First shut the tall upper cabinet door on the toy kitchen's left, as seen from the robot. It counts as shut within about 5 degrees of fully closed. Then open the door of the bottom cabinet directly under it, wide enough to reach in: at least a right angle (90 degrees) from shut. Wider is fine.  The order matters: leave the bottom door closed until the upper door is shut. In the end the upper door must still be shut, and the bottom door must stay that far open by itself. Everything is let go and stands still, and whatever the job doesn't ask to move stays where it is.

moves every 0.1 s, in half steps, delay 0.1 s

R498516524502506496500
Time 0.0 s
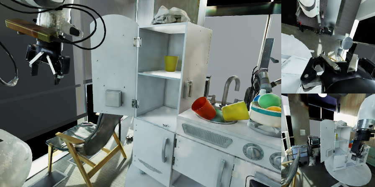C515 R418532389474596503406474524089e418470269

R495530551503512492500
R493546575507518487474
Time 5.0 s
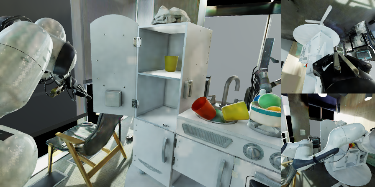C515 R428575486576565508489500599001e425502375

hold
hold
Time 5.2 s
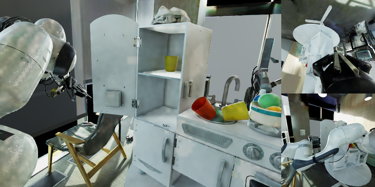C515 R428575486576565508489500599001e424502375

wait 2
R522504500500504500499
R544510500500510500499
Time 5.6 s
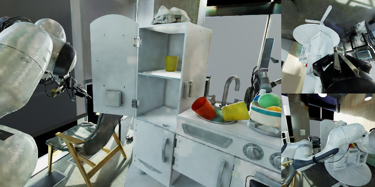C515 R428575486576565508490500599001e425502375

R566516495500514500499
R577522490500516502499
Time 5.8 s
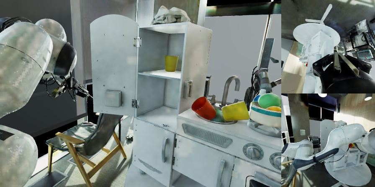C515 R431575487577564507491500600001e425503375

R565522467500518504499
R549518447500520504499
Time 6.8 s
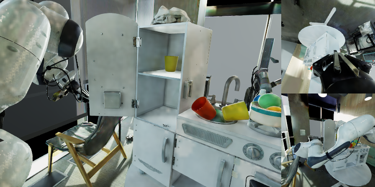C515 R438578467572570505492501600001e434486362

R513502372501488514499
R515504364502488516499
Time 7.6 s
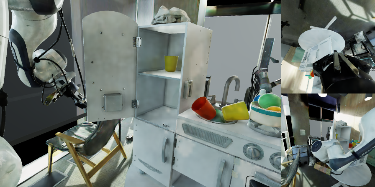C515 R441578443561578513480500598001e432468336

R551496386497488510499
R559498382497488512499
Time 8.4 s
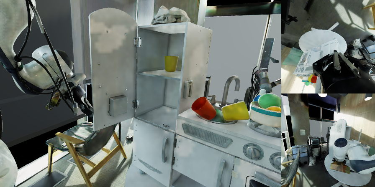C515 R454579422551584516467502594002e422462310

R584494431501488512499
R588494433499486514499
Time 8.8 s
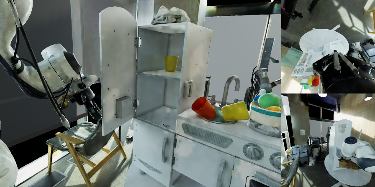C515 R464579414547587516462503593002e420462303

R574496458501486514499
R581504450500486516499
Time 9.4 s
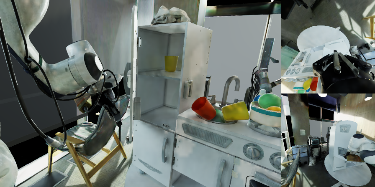C515 R484577408539590519452503587002e424462300

R564510474505490506499
R570514481503490506499
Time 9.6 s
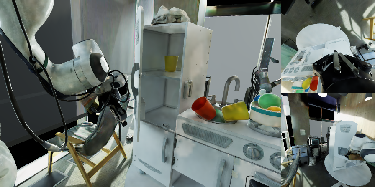C515 R490576406538590520449502586002e426461300

R573514489502488504499
R586512497502488504499
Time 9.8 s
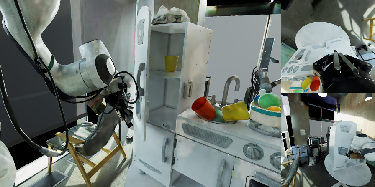C515 R494577405537590521446502584002e427461301

R572510501504492504499
R577510510505490506499
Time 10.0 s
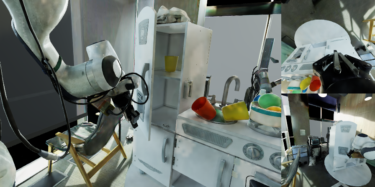C515 R501577405537590523443503582002e430461302

R580510520505488506499
R589510525502486504499
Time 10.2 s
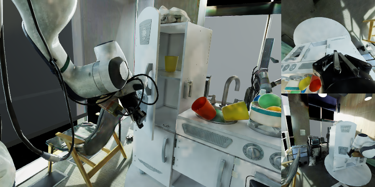C515 R506577406535590524440502580002e433461305

R573510523502490504499
R572512533502490504499
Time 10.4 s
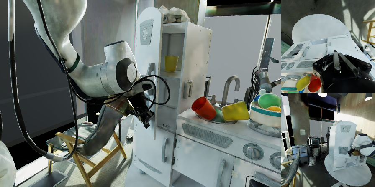C515 R513577407534591525437502578002e436462308

R572510541504488504499
R579508546504488502499
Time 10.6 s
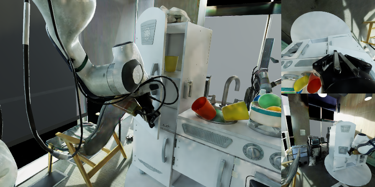C515 R517577409533591526435502576002e438462311

R568508539504490502499
R562510540504492502499
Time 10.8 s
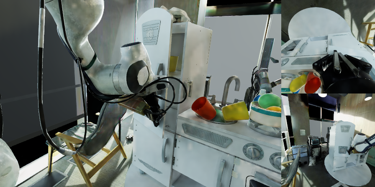C515 R523577412532591527432502573002e441463315

R552510539504494502499
R546508536504496502499
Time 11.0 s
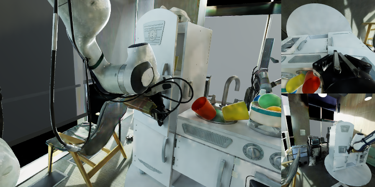C515 R526577415530591528430501571002e443464319

R541506530
R534506523504498502499
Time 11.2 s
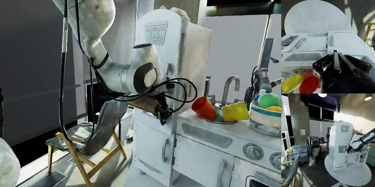C515 R529578418530591529429501570002e445465322

R530504517
R525504514
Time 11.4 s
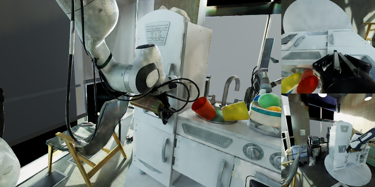C515 R531578420530591529428501569002e446465324

R523504510502500502499
R521504508
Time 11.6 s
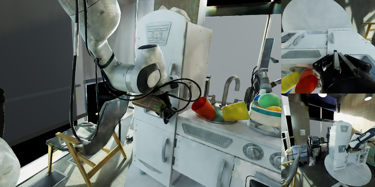C515 R532578421530591530427502569002e447466325

R519504508
R517504504
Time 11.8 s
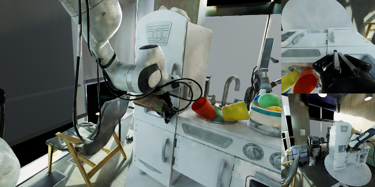C515 R533578422530591530427502568002e447466326

R512504501
R512502501
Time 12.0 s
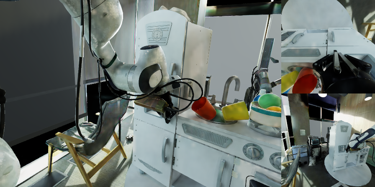C515 R534578422530591529427502568002e447466327

R510500501
R510500501
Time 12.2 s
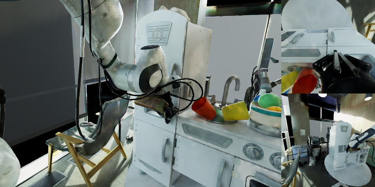C515 R534578422530591529427502568002e447466327

R510500501
R510500501
R510500501
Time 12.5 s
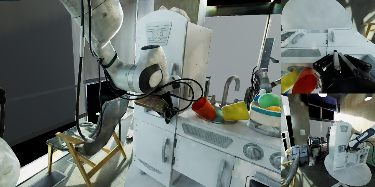C515 R534578422529591529427501568002e447467327

R510500501
R510500501
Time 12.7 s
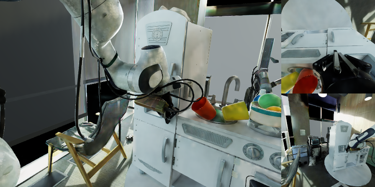C515 R534578422529591530428500569002e448467327

R510500501
R510498501
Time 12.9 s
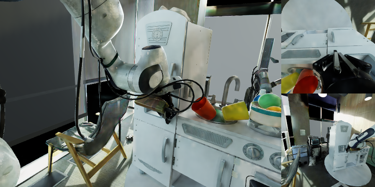C515 R534579422528591529428500569002e448467327

R508498503
R508496503
R508496503
R491516487502496498540
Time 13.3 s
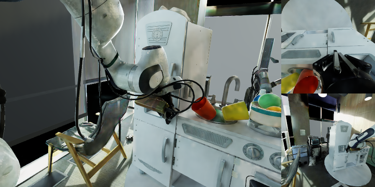C515 R534579422528591529428500569002e448467327

R473534473502492498540
R464544465504492498540
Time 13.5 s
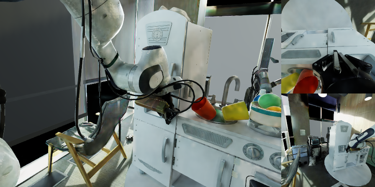C515 R534580421528591530427501568014e448467327

R460566464502494500536
R460582464502496500526
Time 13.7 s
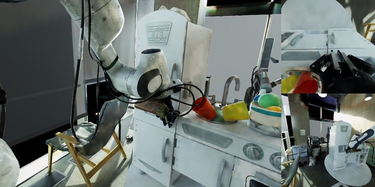C515 R533583420528591531426500567033e448467328

R467576469502498500516
R478578480500498500507
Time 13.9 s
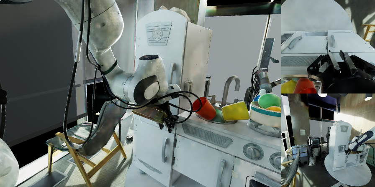C515 R531589419528591531425500567050e449468330

R487572487
R491564495
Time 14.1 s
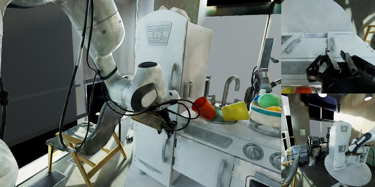C515 R530595418528591531425500567049e451469332

R494556497
R496536496
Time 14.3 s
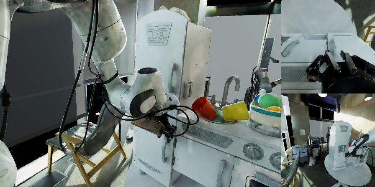C515 R530600418527591531425500566049e453471335

R498528500
R500520502
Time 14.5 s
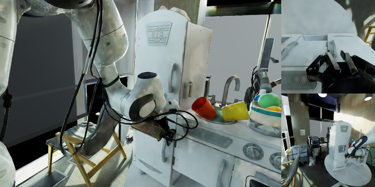C515 R531602418527591531425500566049e454472337

R500518504
R500518504
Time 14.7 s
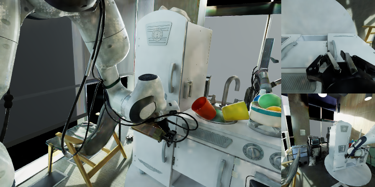C515 R531604419527591531425500566049e455473338

R498518504
R498516502
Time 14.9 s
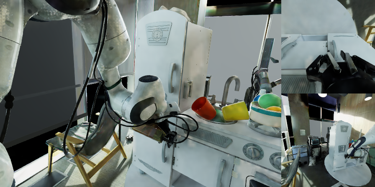C515 R532605420527591531425500566049e456474339

R498514502
R498510500
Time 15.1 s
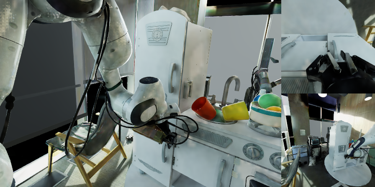C515 R532606420527591531425500566049e457475340

R496506498502500498460
R494502497502500498460
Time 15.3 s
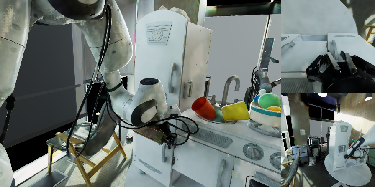C515 R533607420528591531425500566047e458476341

R491500495502500498460
R489498495502500500464
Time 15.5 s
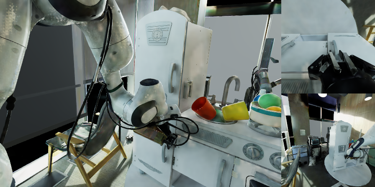C515 R533608421528591531425500567026e458476341

R489498495502500500474
R491498493502500500484
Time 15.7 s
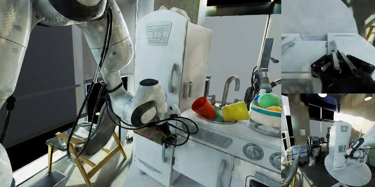C515 R533608421528591531425500566013e458476341

R493498491500500500487
R493498491500500500487
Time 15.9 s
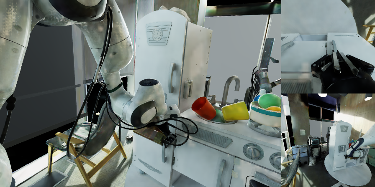C515 R533608421528591532425500566013e458476341

R493498491500500500487
R493498491
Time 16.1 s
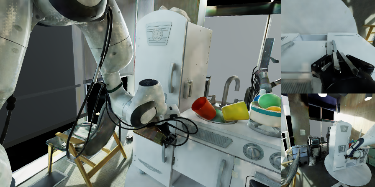C515 R532608421528591532425500566013e458476341

R493498491
R495498490
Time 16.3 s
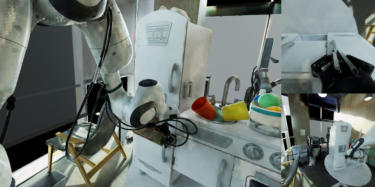C515 R532608421529590532425500566013e458476341

R495498490
R497498492
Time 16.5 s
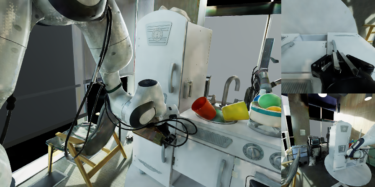C515 R532608421528590532425500566013e458476341

R499498494
R502498496
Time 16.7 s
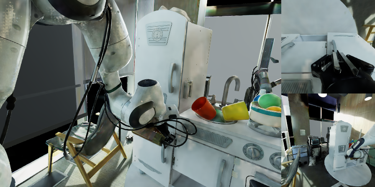C515 R531608420528591532425500566013e458475340

R502498498
R504498498
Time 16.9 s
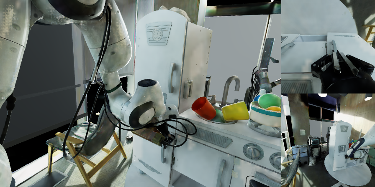C515 R531608420528591532425500566013e457475340

R504498498
R504498498
R504498498
R491498489500508500490
R480498480500516500490
R456498464500530500490
R441498456500540500490
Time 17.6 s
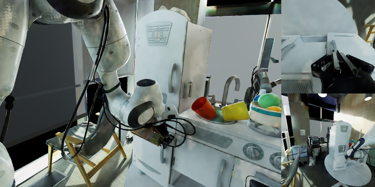C515 R529608418529591530428500570013e454474341

R448498461500536500490
R444498465502536498490
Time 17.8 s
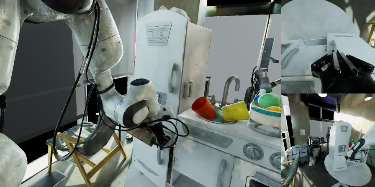C515 R526608416531591527434500575013e450473342

R457498474502528498490
R451498473502532498490
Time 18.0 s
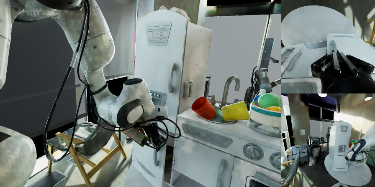C515 R521607413533591524442500581013e443472343

R462498480502526496490
R447498477502534496490
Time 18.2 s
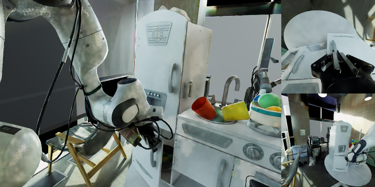C515 R517607411534591522447499585013e438472343

R437498476500542496490
R423498477500550496490
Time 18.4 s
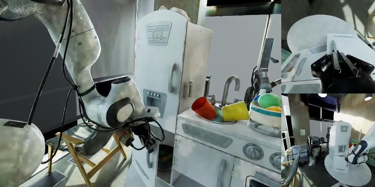C515 R512607410535592519455499589014e432471343

R418498480499554494490
R416496486497556490490
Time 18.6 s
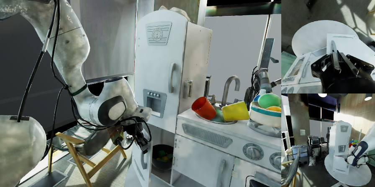C515 R507607408535592516463498593014e426471343

R415496490497558488490
R411496499495558488490
